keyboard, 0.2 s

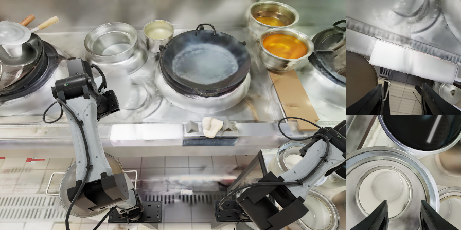R 489 678 240, 42 90 8, 43 -12 -89, 37. L -233 558 399, 5 91 41, 93 -19 30, 44. Camera 859, -2 83 56, 100 3 0

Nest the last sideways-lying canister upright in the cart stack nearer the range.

R> a6 r29 s1 z41
